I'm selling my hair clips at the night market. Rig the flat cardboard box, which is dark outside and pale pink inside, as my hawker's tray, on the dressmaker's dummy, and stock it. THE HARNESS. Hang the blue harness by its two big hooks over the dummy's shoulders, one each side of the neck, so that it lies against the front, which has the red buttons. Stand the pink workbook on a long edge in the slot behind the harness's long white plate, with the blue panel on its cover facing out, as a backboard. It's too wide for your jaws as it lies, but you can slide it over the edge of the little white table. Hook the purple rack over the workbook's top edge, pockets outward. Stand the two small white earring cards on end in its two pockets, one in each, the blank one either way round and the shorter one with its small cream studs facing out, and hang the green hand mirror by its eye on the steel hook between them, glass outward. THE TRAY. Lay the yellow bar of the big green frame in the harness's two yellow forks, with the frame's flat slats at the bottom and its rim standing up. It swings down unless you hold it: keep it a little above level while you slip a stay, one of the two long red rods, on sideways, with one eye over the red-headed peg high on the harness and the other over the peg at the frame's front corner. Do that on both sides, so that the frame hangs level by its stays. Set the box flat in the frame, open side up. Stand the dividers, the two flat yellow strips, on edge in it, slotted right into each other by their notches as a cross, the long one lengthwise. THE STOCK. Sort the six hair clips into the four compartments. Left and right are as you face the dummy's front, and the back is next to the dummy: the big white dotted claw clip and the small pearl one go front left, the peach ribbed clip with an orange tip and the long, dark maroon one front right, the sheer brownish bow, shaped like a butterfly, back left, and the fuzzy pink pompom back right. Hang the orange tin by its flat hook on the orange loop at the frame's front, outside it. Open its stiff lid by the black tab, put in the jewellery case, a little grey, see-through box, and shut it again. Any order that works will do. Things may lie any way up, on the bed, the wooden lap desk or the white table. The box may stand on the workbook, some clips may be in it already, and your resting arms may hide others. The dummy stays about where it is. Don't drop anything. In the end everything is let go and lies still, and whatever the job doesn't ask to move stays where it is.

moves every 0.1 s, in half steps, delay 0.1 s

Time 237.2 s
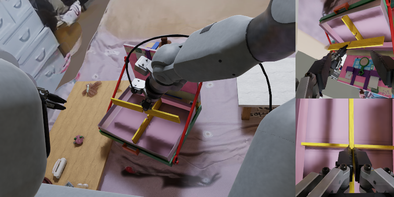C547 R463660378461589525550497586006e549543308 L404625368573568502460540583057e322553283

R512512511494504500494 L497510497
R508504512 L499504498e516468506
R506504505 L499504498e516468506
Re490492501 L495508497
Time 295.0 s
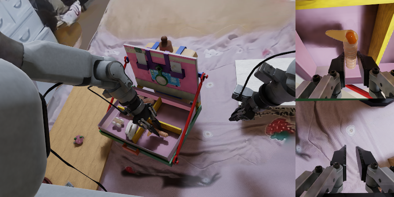C547 R536670364457586527552500585017e580552272 L474678361541588476550500586018e391547345

L502514501
L501514502
L501514502
L500512500e490520507
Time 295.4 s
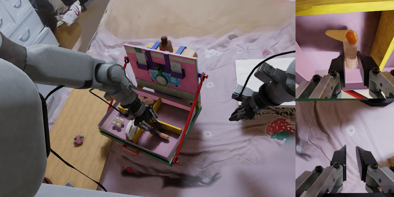C547 R536670364457586527552500585017e580552272 L474681361542588476550500587018e389550346

L498508501e489516505
hold
hold
hold
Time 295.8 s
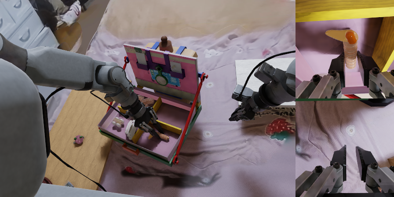C547 R536670364457586527552500585017e580552272 L474683361541588476550500587018e388552347

L502498501500502500514
L502500501500502500512
L502500499500500500510
hold
hold
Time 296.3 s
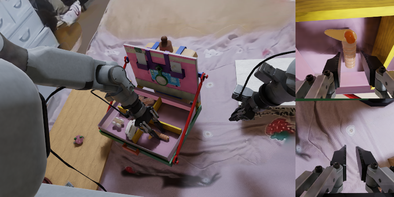C547 R536670364457586527552500585017e580552272 L474682362541588476551500586029e388551347

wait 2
L490476507
L477452515
L458436514504498505500
L444434502505498511500
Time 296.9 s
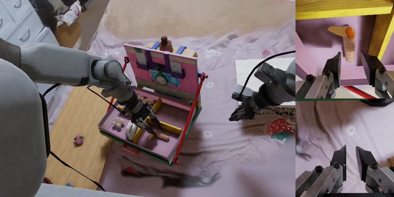C547 R536670364457586527552500585017e580552272 L470675363540588476550501587029e385546343

L438446489508498514505
L435462484511498517505
L433470478510498518500
L458480485505500511500
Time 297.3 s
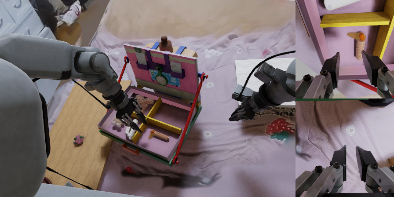C547 R536670364457586527552500585017e580552272 L459667361532593482548500587033e380536336

L454492486506500513506
L434498482509500516505
L427494478510500518500
L452496485506498513500
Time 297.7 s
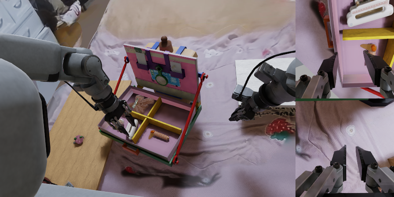C547 R536670364457586527552500585017e580552272 L446664358520597489548500588038e378529329

L454502486506500513506
L437506483509500516506
L426506476509502516500
L451504481505502511500
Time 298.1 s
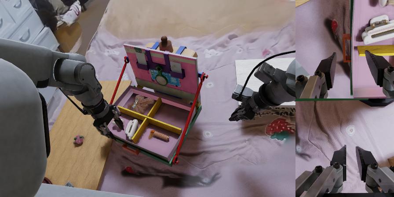C547 R536670364457586527552500585017e580552272 L437665356512599494548500588043e377525325

L451506483505500511505
L437508485508502514505
L426510476507502517500
L453506483505500509500
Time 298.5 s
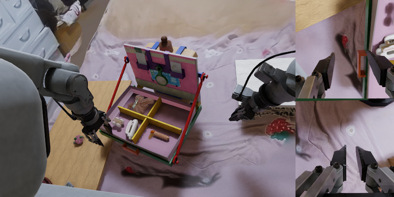C547 R536670364457586527552500585017e580552272 L425666353503600499549499587047e375522320

L453506483505502509500
L437508483508504512500
L426510476506502515500
L451506481503500510500
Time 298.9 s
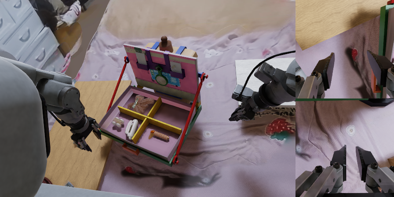C547 R536670364457586527552500585017e580552272 L412668349494600505551499586048e374519316

L451506483504502507507
L437508485507504510507
L426510474506504513505
L453506481502502508500
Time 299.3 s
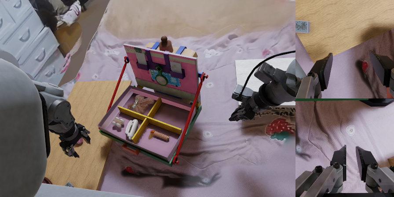C547 R536670364457586527552500585017e580552272 L403669347488599509553499585054e373518313

L453506481502502506500
L439508483505504509500
L427510472503504512500
L453506481502502508500
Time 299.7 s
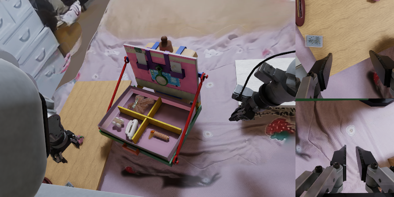C547 R536670364457586527552500585017e580552272 L392671344483598513556499583054e372516310

L451508481502502506500
L439512483504504507500
L427516472504502507500
L452510479
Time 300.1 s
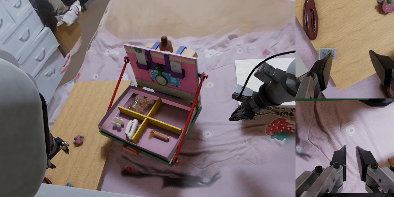C547 R536670364457586527552500585017e580552272 L381673341478596517559499581054e371516308

L452516479499500504500
L443522484502504506500e514504519
L429530473502502506500e521508529
L451518477
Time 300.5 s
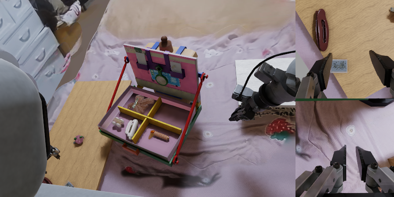C547 R536670364457586527552500585017e580552272 L369677338476595521561498579054e371517310

L456524478499500504500
L458532485501504504500e520524546
L456536478e531526555
L460526485499502504500
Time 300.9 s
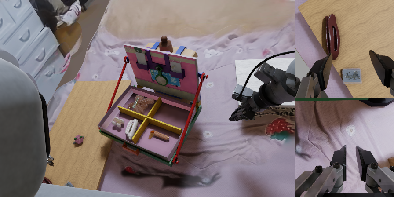C547 R536670364457586527552500585017e580552272 L362682335475594522562498578054e373520316

L471516492
L479516492e527518534
L482516497e539520539
L479514494
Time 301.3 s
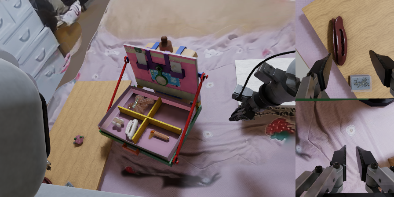C547 R536670364457586527552500585017e580552272 L358685334475594523563498578054e377523323

L482512495
L484512496501502502500e520518525
L485512498e527520529
L484512494
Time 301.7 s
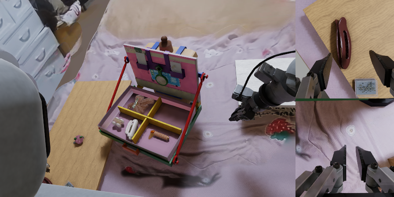C547 R536670364457586527552500585017e580552272 L356688333474594523563498577054e380527328

L487508498
L491502498
L494500502e513504509
Le513504509
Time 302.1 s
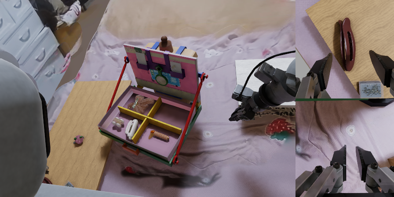C547 R536670364457586527552500585017e580552272 L354689333474594523564499577054e382529330

L496500499
hold
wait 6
L493522504502498499500
L486544508
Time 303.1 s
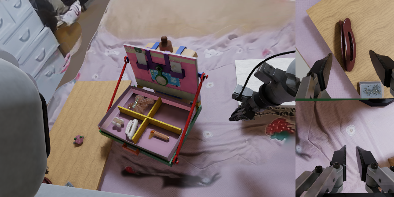C547 R536670364457586527552500585017e580552272 L353690333473594523563499577054e383530332

L487550506500498500500e490558543
L490544509e503552539
L492540509
L492538509
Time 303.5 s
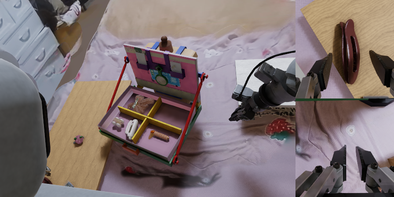C547 R536670364457586527552500585017e580552272 L350699335473593523562499578054e380540339

L497522505500500500460
L501508502500500500460e506510507
L504502501499500498460
L502502501499500498476
